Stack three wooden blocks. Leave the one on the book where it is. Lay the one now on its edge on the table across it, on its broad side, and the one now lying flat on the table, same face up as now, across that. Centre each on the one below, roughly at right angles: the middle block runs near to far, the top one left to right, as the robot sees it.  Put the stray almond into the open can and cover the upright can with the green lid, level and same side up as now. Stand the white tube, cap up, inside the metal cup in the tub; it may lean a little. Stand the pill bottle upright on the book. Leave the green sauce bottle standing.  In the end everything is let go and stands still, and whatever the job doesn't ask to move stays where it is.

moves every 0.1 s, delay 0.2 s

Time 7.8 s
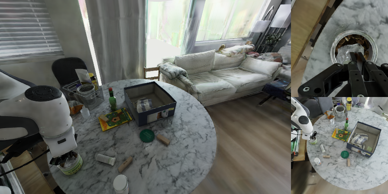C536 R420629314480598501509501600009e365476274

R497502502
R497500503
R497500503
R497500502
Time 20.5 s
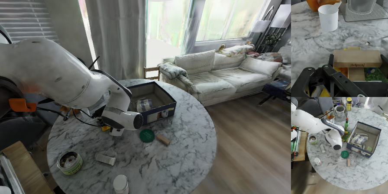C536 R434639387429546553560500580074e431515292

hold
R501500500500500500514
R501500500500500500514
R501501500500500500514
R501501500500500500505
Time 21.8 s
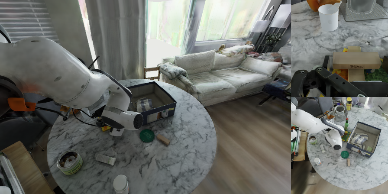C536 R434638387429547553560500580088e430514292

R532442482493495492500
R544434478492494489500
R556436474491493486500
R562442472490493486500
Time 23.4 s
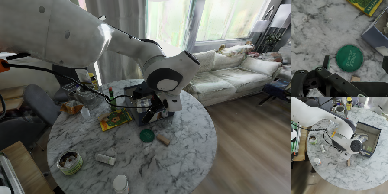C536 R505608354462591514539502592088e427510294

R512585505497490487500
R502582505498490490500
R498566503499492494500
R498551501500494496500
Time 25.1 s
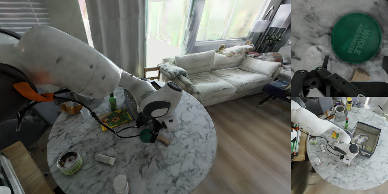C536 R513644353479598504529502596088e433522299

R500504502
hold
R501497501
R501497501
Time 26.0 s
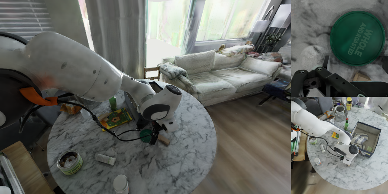C536 R513647353480598505527501596088e434523300

R498499500
R498499500
R498499500
R497500500
R495501501
R493501501
R490502502
R487503502
R484503503
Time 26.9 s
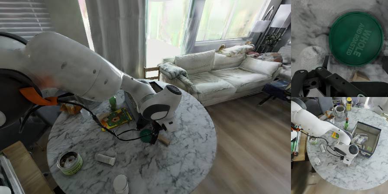C536 R513647353479598505527501596088e434523300

R483501503
R482499503
R481499503
R482498502
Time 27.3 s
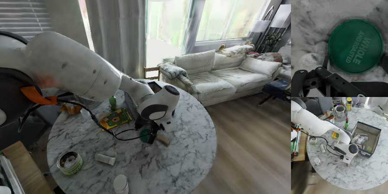C536 R510648355478597505526501596088e433523300

R483498502
R485498501
R488498500
R491498499499503499500
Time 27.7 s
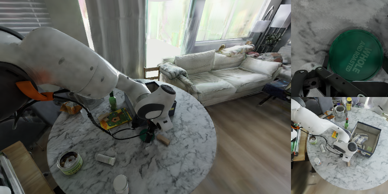C536 R506647356478597505525501597088e432520300

R494498499499503499500
R496499499499503498500
R496499499499502498500
R496499499499502498500
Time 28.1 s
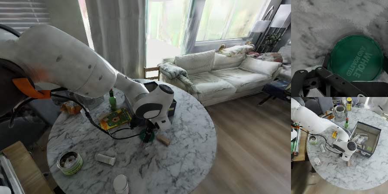C536 R504647356478597505525501597088e431519300

R496499499
R498499499
hold
hold
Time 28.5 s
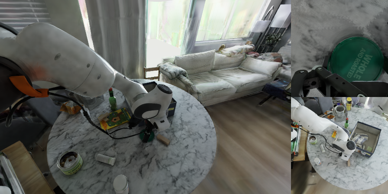C536 R504647356479598505527501596088e431518300

R501501499
R502501499
R502501499
R502501499
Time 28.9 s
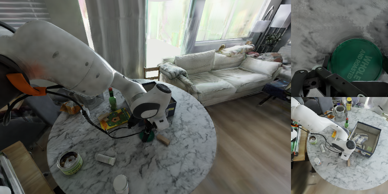C536 R503647356479598505527501596088e430517300

R502501499
hold
hold
hold
R501501500500500500483
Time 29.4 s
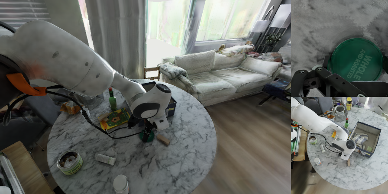C536 R503647356480598505527501596088e430517300

R501501500500500500483
R501501500500500500486
R501502500500500501487
R500502501500500501487
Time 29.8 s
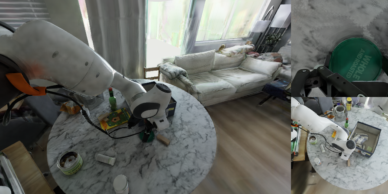C536 R503647356480598505527501596085e430517300

hold
hold
hold
hold
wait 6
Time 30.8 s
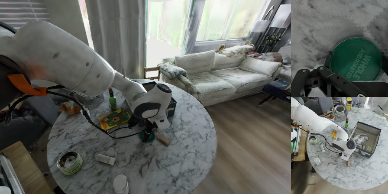C536 R504647356479598504527501596085e430517300

hold
R499496500
R499492500
R499474500500498500490
R499456500500495500490
R499431500500490500490
R498412498501485499490
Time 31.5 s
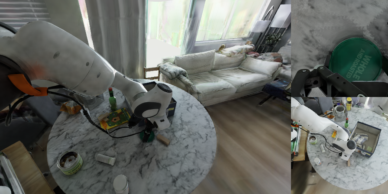C536 R504646356479598504527502596085e430518300

R487412490501482499490
R475420482501480499490
R452446470500480499490
R433469459500479499490
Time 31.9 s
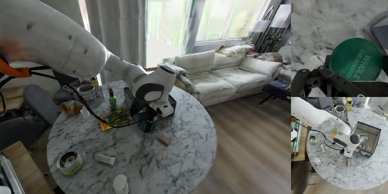C536 R504626358478598502515501599085e425509299

R417486451500479499490
R410494447500479498490
R406496446501479497490
R405496446501480497490
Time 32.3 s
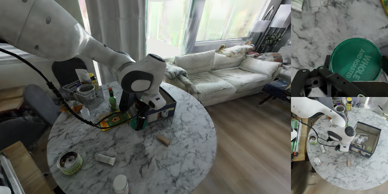C536 R489617350476597497496502600085e414497295

R405495445502480496490
R406495444502480496490
R408495444502481495490
R409495443501481495490
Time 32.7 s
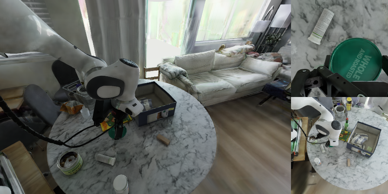C536 R464619339475597493475501597085e397485291

R412496443501481494490
R414497444501481494490
R425503451502483493490e402494479
R436508457502485493490e416499477
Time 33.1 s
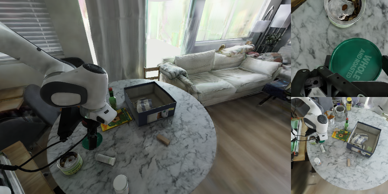C536 R438620326475596489458499591085e376478289

R457516467502489493490
R474522477503493494490
R488522485503496495490
R495521491503498496490
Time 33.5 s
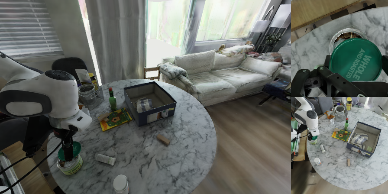C536 R421622317478596485446501584085e358476285

R499516494503498497490
R500512496502499498490
R500507496502499498490
R501504496502499498490
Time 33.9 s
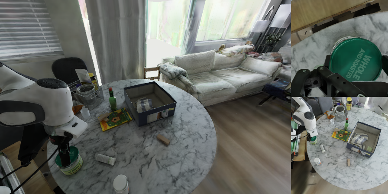C536 R417628314481597486444501583085e359476286

R502502496502499497490
R502501496502499497490
R502501496502499497490
R501501495
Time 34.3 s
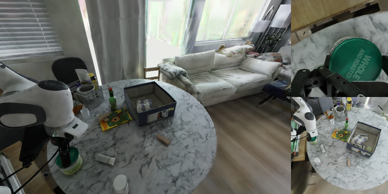C536 R417629314481597486444501583085e361476286

R500500495
R500499496
R501498497
R502497498
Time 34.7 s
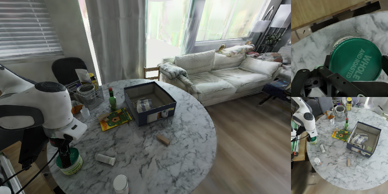C536 R417630314483598487443501582085e361476286

R501498499
hold
hold
hold
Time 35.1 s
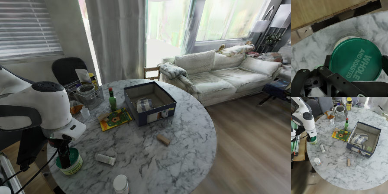C536 R418630313484598488443501582085e359476286

hold
R499501500499500501514
hold
hold
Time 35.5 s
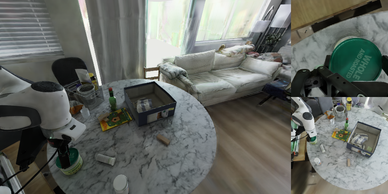C536 R418629313484598488444501583085e359476285

hold
hold
hold
hold
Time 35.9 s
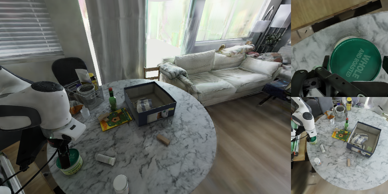C536 R418629313484598487443501582089e359476286

R500499501
R501497501
R503492500
R505486499500501500500
